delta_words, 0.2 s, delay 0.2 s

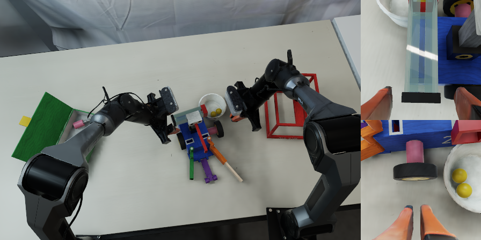R 141 787 337, -41 90 -16, -24 7 97, 0. L -55 791 328, 53 83 17, 33 -1 -94, 56. Camera 867, -3 92 39, 100 4 0

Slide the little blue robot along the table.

R right 0 L right 6 down 2 away 4 tipaway 1 open 1
